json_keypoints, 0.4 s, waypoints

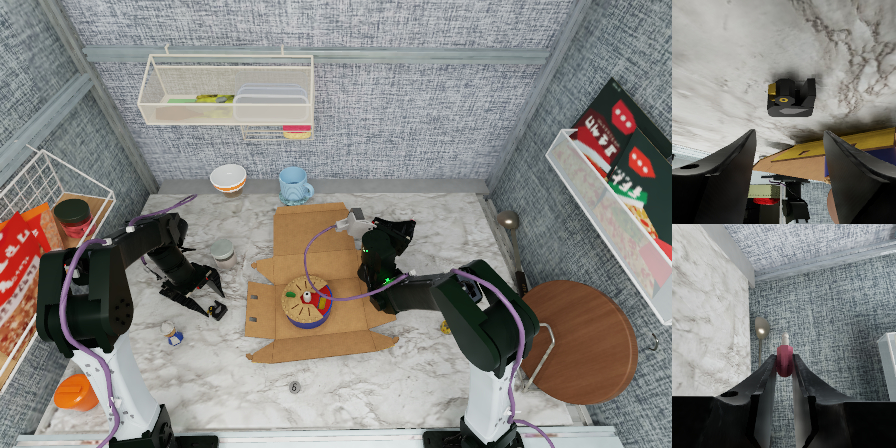R 460 -216 177, 91 -42 -3, -8 -24 97, 13. L 317 281 47, -13 -22 -97, 87 -49 -1, 55. Camera -76 -17 806, 65 -2 -76, -2 -100 1
{"right": {"points": [350.9, -165.9, 180.3, 461.1, -212.3, 161.0, 458.4, -220.3, 192.6]}, "left": {"points": [332.6, 307.1, 163.2, 349.2, 262.0, 47.0, 283.9, 299.1, 47.5]}}

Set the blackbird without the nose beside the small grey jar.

{"right": {"points": [350.8, -166.0, 180.1, 460.4, -213.9, 166.9, 458.8, -218.8, 186.3]}, "left": {"points": [329.4, 305.9, 138.1, 347.1, 260.9, 21.9, 280.7, 297.3, 22.4]}}
